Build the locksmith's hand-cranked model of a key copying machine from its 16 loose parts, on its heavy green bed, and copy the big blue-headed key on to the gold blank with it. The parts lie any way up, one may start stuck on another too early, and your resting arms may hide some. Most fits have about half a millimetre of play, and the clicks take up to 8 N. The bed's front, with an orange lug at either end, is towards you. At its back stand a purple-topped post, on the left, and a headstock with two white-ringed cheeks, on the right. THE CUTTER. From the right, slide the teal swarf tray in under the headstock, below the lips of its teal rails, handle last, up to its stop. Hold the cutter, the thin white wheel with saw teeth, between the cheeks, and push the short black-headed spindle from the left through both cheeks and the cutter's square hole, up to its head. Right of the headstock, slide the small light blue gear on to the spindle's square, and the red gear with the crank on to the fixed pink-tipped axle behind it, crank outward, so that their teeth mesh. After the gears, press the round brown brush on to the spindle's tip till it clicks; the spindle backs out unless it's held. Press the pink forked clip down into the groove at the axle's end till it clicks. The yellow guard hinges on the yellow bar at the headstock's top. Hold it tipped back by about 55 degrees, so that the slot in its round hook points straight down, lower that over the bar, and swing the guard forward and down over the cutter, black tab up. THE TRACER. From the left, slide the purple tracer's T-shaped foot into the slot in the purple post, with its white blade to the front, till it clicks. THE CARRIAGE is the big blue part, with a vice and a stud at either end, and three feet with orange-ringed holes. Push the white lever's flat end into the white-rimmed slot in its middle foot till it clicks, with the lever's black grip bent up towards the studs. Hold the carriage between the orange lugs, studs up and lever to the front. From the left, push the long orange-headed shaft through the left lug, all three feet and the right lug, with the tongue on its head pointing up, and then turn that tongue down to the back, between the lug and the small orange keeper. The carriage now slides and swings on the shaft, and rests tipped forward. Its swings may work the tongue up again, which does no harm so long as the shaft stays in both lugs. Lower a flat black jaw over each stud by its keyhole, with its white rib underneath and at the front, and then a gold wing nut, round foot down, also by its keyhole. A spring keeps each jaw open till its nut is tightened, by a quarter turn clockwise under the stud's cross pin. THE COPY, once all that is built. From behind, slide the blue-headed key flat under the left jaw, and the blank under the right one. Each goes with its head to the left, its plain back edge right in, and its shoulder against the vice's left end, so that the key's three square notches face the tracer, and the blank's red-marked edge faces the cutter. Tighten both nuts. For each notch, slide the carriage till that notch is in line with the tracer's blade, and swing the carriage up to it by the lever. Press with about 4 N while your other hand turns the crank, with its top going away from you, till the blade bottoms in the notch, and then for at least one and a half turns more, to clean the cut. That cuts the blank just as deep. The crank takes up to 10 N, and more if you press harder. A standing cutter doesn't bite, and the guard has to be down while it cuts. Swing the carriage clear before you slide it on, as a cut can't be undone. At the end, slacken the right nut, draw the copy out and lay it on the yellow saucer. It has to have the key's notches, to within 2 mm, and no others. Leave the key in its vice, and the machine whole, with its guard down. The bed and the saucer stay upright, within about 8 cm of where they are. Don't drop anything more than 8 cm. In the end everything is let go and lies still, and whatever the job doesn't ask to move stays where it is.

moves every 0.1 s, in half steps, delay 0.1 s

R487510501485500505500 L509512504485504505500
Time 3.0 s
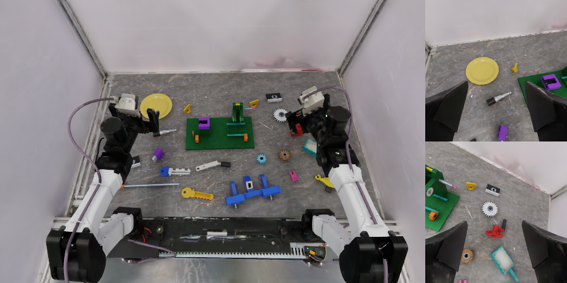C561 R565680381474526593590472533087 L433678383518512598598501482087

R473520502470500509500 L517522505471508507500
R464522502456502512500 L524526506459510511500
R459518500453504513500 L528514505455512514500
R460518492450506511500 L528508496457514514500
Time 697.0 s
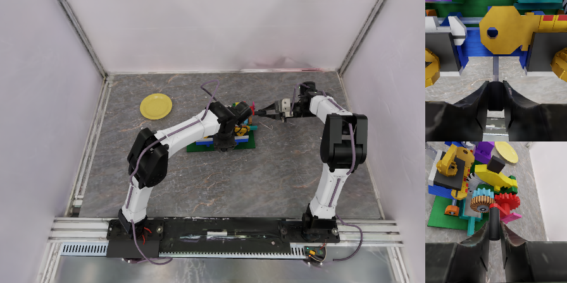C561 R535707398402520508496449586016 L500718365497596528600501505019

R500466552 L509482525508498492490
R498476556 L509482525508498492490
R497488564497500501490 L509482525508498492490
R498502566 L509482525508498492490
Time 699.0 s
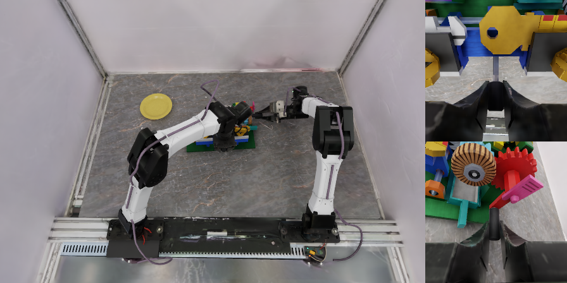C561 R535726405402519506497454589015 L500718365497596528600501505019

R504472454505500498490 L509482525508498492490
R504462460507500499490 L509482525508498492490
R504454471508500497490 L509482525508498492490
R503450477508498497490 L509482525508498492490
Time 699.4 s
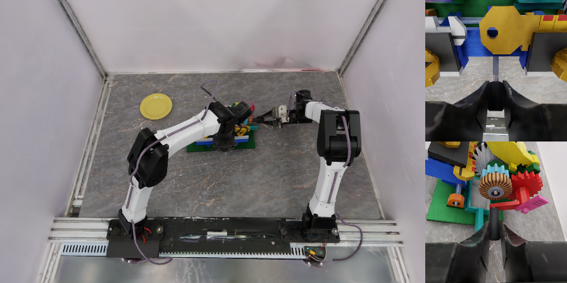C561 R535720397402519507497454589015 L500718365498596528600501505019

R503464488 L509482525508498492490
R504468495 L510484524507498494490
R503472499 L509484519507500494490
R502472501 L510486517507500494490
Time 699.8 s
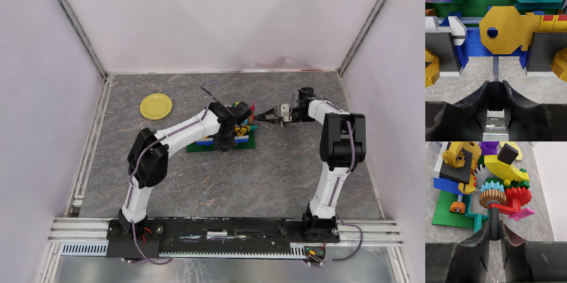C561 R535714396402519507497451587015 L500718365498596528600501505019

R502476501 L510486517507500494490
R500478504 L510486517506500496490
R500482504 L508488517506500496490
R499482506500500496490 L509488515506500496490
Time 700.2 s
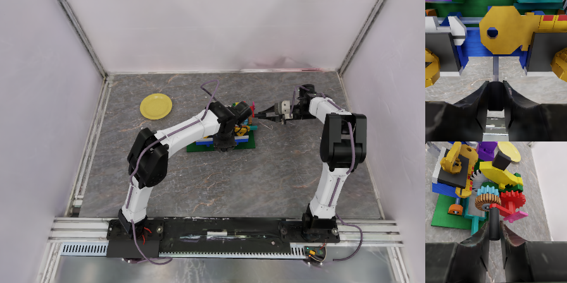C561 R535711396402519507496451587015 L500718365498596528600501505019

R499482508 L509488515506500496490
R498480510 L507488514506500496490
R500480511 L507490514506500496490
R501484509 L507490514506500496490
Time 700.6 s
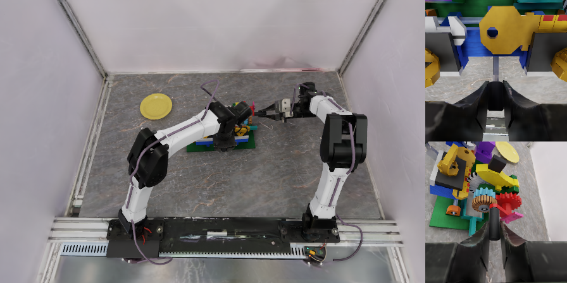C561 R535709397402519507497451587015 L500718365498596528600501505019

R501490507 L507490514506500496490
R500492504 L507490514506500496490
R500492504 L507490514506500496490
R500494504 L507490514506500496490
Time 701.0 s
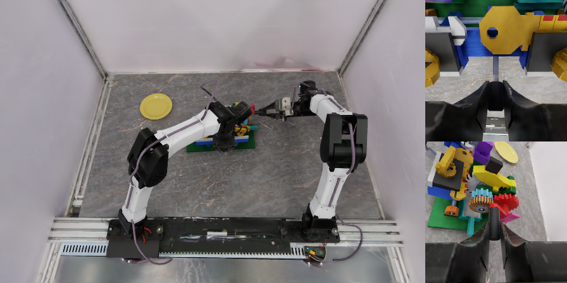C561 R535708398402520507496451587015 L500718365498596528600501505019

R500496504 L507490514506500496490
R501496503 L507490514506500496490
L507490514506500496490
L507490514506500496490
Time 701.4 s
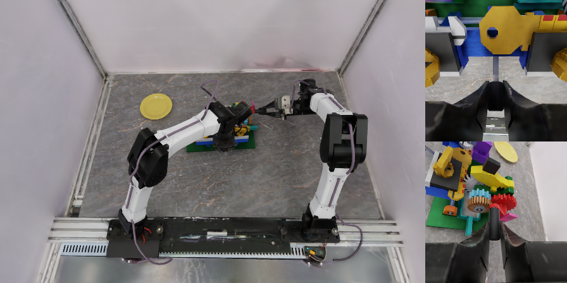C561 R535707398402521507496451587015 L500718365498596528600501505019

L507490514506500496490
L507490514506500496490
L507490514506500496490
L507490514506500496490
L508494512512500497490
L509498510519498497490
L508504506523498497490
L509508504529498497490
L509514499531498498490
L507520494532498501490
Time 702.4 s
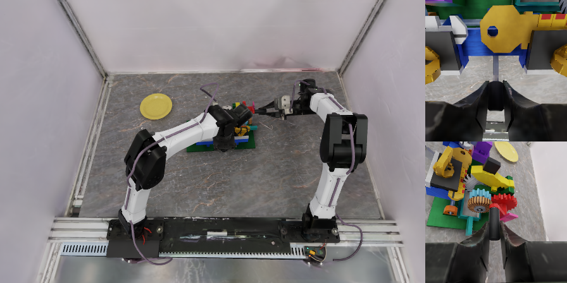C561 R535707398403521507496451587015 L501718365499594535600500505020

L507524490530498502490
L506530485529498504490
L502538479524498504490
L500542474522498505490
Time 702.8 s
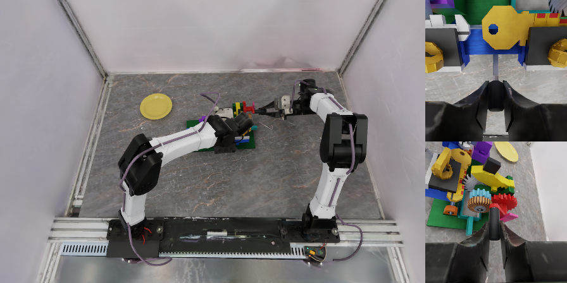C561 R535707398403521507496451587015 L501718364499587548600499505020

L499540476514500504490
L497536477507500505490
L502530481498504499490
L504528484493508495490
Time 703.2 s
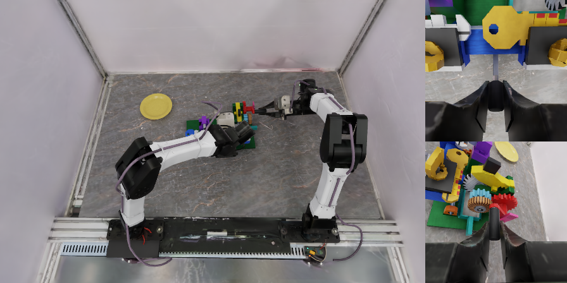C561 R535707398403521507496451587015 L502719363499583556600498504019

L513528484493508495490
L520528483493508497490
L528528481493508497490
L528528481493508497490
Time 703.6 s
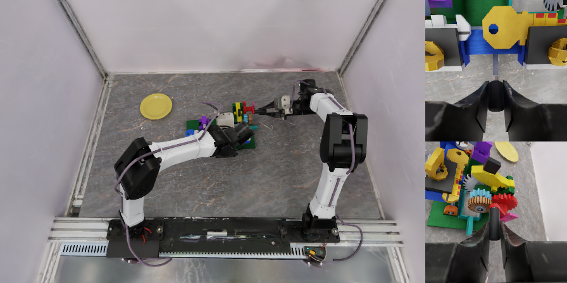C561 R535707398403521507496451587015 L502719364500582557600497504020

L534528482493508497490
L538528481493508497490
L545528482493508497490
L537534479492508499490
L529534478491508501490
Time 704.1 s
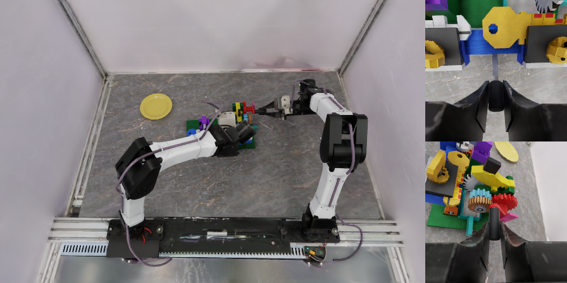C561 R535707398403521507496451587015 L504719364502582557600496503020

L521534476490500504490
L520534478489496511490
L518534477489496511490
L512536477490496509490
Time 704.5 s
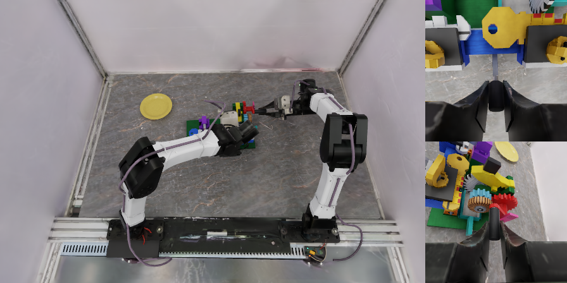C561 R535707398403521507496451587015 L507718364501582557600496503020

L498538475492498509490
L496538474492498509490
L496538474491500511490
L496538474491500511490
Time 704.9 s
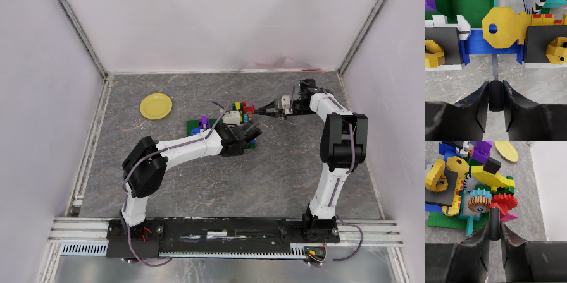C561 R535707398403521507496451587015 L508718364501582557600496504020

L495536476491500511490
L492534477490500509490
L492534479489500506490
L492532479487500505490
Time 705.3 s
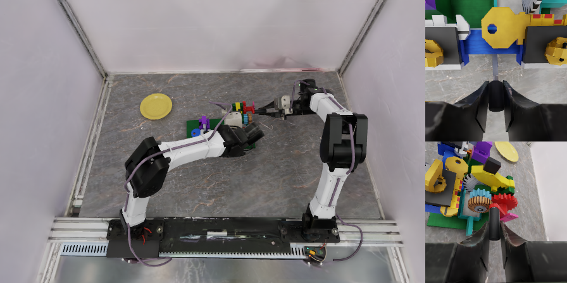C561 R535707398403521507496451587015 L508719364499581559600498505020

L492530479487500505490
L491528481488500503490
L492520483488502502490
L492512488490502502490
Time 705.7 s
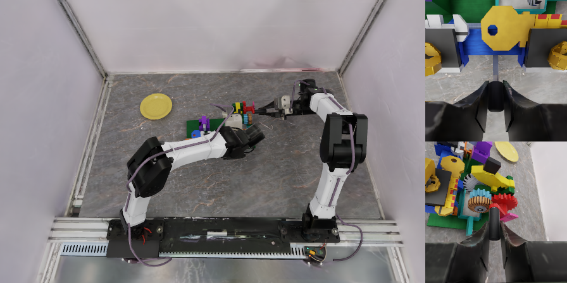C561 R535707398403521507496451587015 L508721363497582557600499506020

L491510490493502501490
L493508491493502501490
L493508491495502502490
L492506492
